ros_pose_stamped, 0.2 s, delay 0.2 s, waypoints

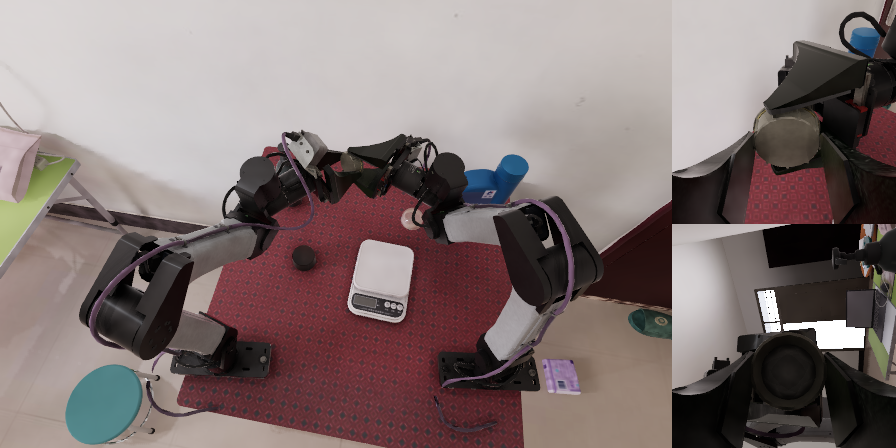R 354 21 255, 49 87 10, -13 18 -97, 55. L 341 30 258, 58 -81 10, -81 -59 -2, 53. Camera -141 32 864, 49 2 -87, 5 -100 0
right_pose: {position: {x: 0.3536, y: 0.0206, z: 0.2550}, orientation: {x: -0.630, y: 0.235, z: -0.112, w: 0.732}}
right_gripper: {position: 0.0546}
left_pose: {position: {x: 0.3413, y: 0.0303, z: 0.2585}, orientation: {x: 0.593, y: -0.312, z: 0.664, w: 0.331}}
left_gripper: {position: 0.0527}

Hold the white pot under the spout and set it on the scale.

right_pose: {position: {x: 0.3536, y: 0.0206, z: 0.2516}, orientation: {x: -0.631, y: 0.234, z: -0.108, w: 0.732}}
right_gripper: {position: 0.0404}
left_pose: {position: {x: 0.3414, y: 0.0303, z: 0.2580}, orientation: {x: 0.595, y: -0.310, z: 0.664, w: 0.330}}
left_gripper: {position: 0.0723}
